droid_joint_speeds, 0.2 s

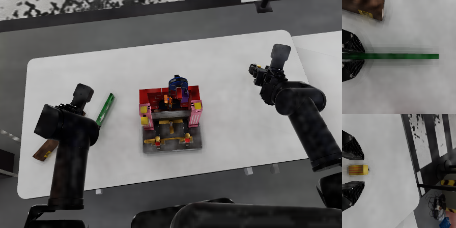R joints -19 -23 10 -74 -46 33 -30, 588 -399 74, 68 -28 -68, -38 -92 0, 38. L joints -23 17 -15 -79 -36 67 -59, 479 294 33, 21 -14 -97, -53 -85 1, 10. Camera 141 58 925, 35 -7 -93, -19 -98 0

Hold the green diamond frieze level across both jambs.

[0.00, 0.00, 0.00, 0.00, 0.00, 0.00, 0.00, 0.62, 0.03, 0.00, 0.02, -0.04, 0.00, -0.01, 0.02, 1.00]
